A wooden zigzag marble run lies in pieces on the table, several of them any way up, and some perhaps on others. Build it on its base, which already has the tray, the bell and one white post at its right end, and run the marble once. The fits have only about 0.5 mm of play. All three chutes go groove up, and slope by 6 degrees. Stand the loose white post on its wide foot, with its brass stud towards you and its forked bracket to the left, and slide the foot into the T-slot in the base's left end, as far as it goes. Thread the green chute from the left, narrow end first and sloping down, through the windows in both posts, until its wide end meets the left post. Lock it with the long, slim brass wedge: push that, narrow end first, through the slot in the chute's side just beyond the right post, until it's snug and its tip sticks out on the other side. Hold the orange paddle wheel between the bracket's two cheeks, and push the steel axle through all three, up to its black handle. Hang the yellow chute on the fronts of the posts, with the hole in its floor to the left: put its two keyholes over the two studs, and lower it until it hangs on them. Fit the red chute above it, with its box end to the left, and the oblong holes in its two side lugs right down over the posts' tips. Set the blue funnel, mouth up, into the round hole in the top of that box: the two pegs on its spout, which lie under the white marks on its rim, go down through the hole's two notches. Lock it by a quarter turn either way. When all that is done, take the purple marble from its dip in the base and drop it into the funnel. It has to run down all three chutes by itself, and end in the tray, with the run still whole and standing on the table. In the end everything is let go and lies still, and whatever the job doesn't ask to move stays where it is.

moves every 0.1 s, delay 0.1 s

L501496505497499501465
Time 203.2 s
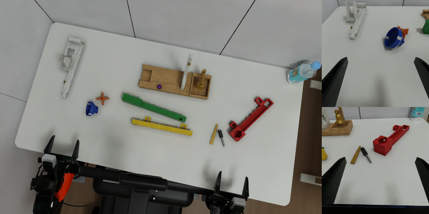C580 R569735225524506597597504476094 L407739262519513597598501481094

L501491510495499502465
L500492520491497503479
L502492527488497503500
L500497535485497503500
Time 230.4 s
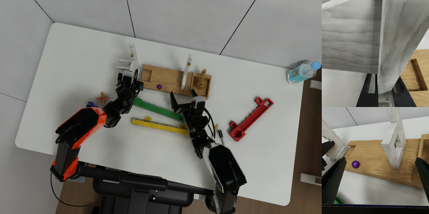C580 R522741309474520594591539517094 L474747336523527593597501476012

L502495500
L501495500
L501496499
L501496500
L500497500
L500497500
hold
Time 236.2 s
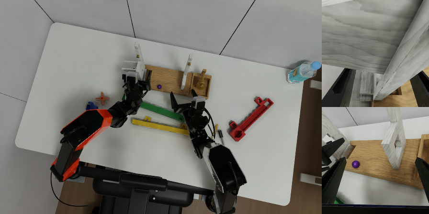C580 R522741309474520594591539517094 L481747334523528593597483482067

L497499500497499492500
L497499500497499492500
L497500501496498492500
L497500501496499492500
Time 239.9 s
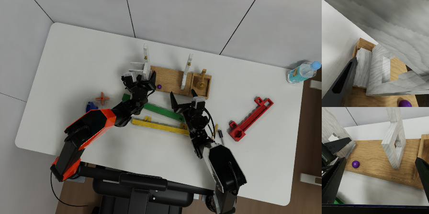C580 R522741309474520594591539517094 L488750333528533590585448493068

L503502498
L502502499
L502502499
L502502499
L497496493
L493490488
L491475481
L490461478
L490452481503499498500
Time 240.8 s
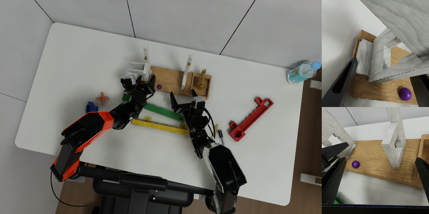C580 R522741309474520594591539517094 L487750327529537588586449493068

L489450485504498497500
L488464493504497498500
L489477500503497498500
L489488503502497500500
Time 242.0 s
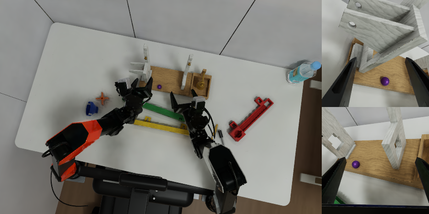C580 R522741309474520594591539517094 L484736322530534589585447492069

hold
hold
hold
R496500498498497498460 L501499496497501497487
R492500496496494495460 L503497492494501494487
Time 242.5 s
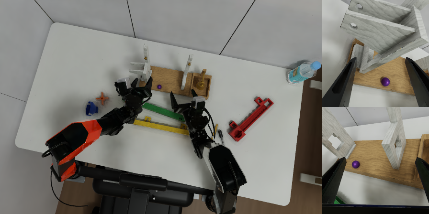C580 R522742309473521594590539517080 L484736322530535589584446493063

R487498493495491492469 L502493488491501491493
R484495491495489491488 L501490486489501488500
R483496491495487491500 L494486487488500487500
R483497492495486490500 L488484489487500487500
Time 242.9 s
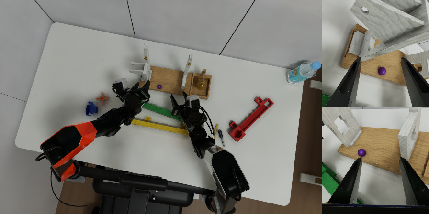C580 R516742305462533586591529529049 L484737316536546582576435503056

R484498495494486490500 L483482491487499486500
R485497496494485490500 L480480493487498486500
R486497497495485490500 L480480493487498486500
R487499498495486490500 L480480493487498486500
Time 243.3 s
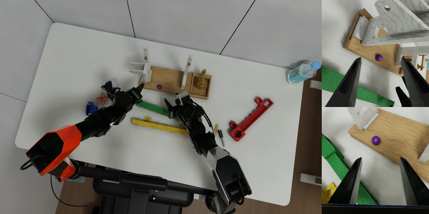C580 R510743303452546575587520544049 L478734313543555572566427517056

R488500498495486490500 L480480493487498487500
R487501497495485490500 L479480494487498487500
R487504497494485490500 L479480494487498487500
R487504497494485491500 L478481493486497488500
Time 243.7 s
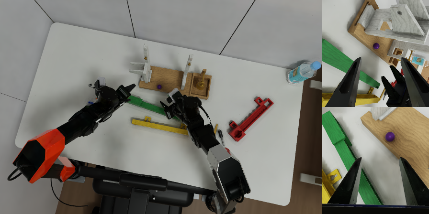C580 R505743301444560557577510563049 L471729308553562558551422536056

R487504496495485491500 L478480493486497488500
R486504495495485490500 L478480493486497488500
R485505494495485490500 L478481493486497488500
R486505495496486491500 L479482494488497489500
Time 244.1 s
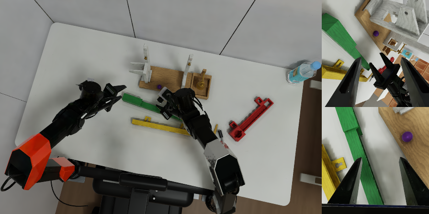C580 R500745299443572540562505578049 L463724304563565544538426555056

R491504497497491494500 L485487498493497493500
R491504496497491494500 L488489499494498494500
R491505495497490493500 L490490496493499494500
R490505496498491494500 L490492498494498495500
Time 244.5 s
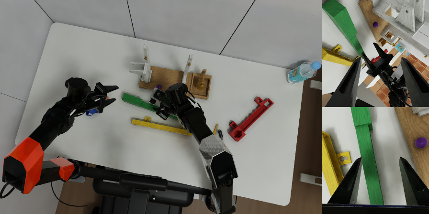C580 R497746297445578531552503585049 L459721302567564538532429563056

R492505496498492494500 L493493499495498496500
R493504496498493495500 L495494499496499496500
R493504497498494496500 L495494499496499496500
R496504497499495496500 L496495499497499498500
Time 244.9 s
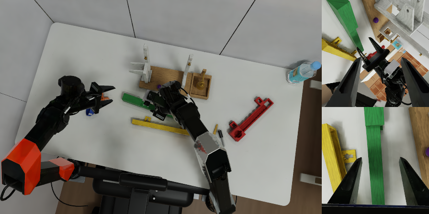C580 R493747295448582522541502591049 L456719301570562534527432569056

R496505497499495496500 L498496500
R495504496499494496500 L500497500
R496504498499496497500
R498503499 L501498500
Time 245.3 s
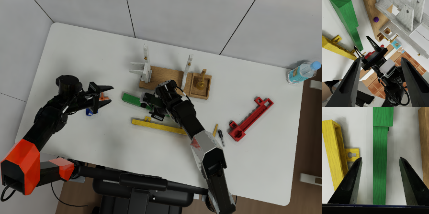C580 R492748294450585517535501594049 L455718301570563534526433569056

hold
hold
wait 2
R496510502
R492518504
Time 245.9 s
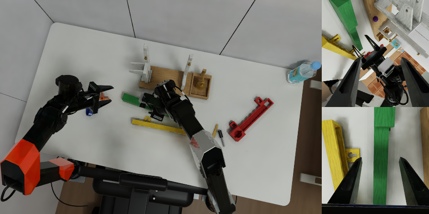C580 R491748294451585518535501594049 L456717301571562534526433569056

R493516503
R495515501
R494512502
R494512502
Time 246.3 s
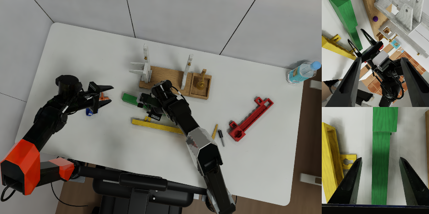C580 R489754295451585517534501594049 L456717301571562534526433569056

R495513501
R497509501
R497507501
R496506501
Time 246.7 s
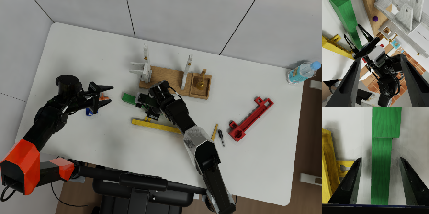C580 R487757296451585517534501594049 L456717301571562534526433569056

R496507501
R496508501
R497507501
R498505500
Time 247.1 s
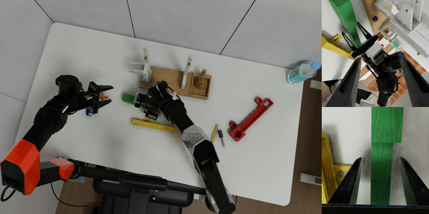C580 R486760296451585517534501594049 L456717301571562534526433569056

R499502500
hold
hold
R500501500499501500460
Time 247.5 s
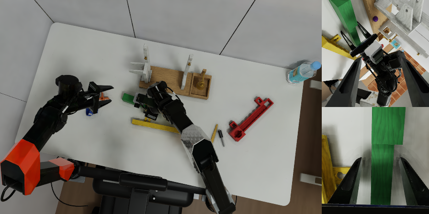C580 R485760296451585517534501594049 L456717301571562534526433569056

R501501500499501500460
R500501500500500500465
R500500500500500500478
R500499500500500500478
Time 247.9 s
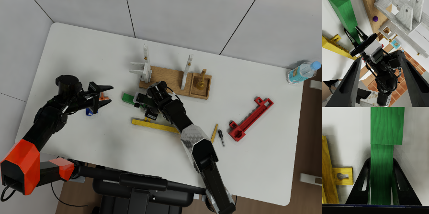C580 R485760296451585517535501594023 L456717301571562534526433569056

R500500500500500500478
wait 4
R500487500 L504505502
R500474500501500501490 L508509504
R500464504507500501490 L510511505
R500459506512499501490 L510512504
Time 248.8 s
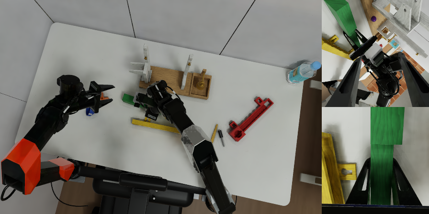C580 R486755296452586518535500594023 L458718302571561535525432569056

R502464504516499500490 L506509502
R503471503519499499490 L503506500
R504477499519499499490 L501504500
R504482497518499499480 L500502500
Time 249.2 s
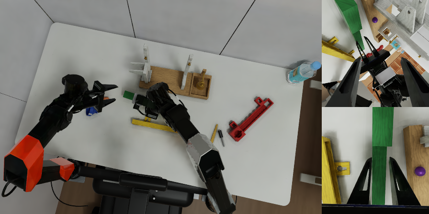C580 R487744299453580538534476591001 L459720302571562534526433569056

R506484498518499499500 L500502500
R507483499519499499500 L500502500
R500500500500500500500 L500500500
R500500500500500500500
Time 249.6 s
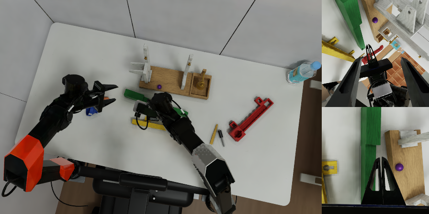C580 R488739298453573551532460586000 L459720302571562534526433569056

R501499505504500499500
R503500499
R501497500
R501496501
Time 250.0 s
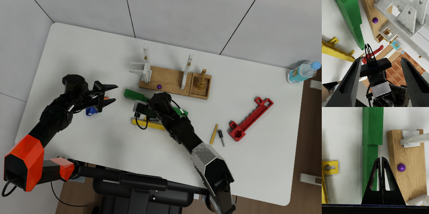C580 R488740299454572552532459585000 L459720302571562534526433569056

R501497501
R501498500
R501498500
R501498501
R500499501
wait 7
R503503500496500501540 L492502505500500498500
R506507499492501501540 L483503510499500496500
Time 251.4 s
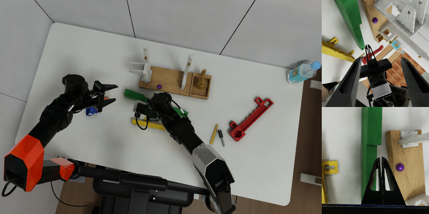C580 R488739299453572551531459586011 L459720302572561533526433569056

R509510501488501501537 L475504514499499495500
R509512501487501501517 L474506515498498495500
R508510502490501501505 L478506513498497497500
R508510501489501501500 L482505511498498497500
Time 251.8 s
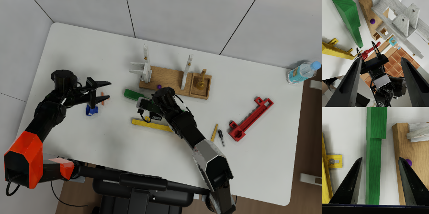C580 R491742299452577542533471590048 L452721306576557532522432570056

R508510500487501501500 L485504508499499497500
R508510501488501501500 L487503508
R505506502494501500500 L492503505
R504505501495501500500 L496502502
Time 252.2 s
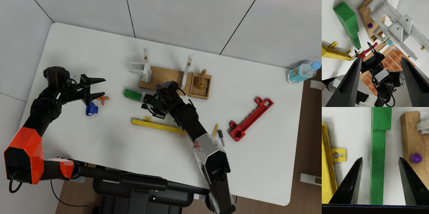C580 R494745299452582530534486593048 L447722309577555532519432571056

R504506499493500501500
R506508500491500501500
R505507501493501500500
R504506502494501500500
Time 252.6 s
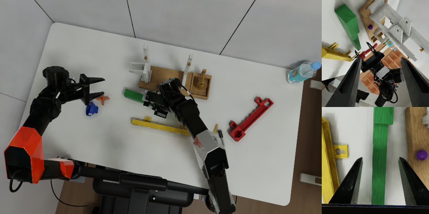C580 R496747298451584523534494594048 L447722310577555532519432571056

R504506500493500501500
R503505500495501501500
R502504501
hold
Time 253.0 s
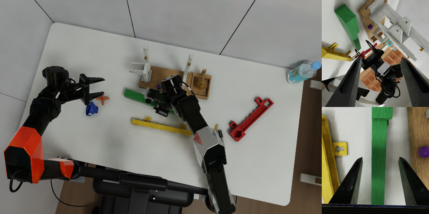C580 R497748298450585519535500594048 L447722310577555532519432571056

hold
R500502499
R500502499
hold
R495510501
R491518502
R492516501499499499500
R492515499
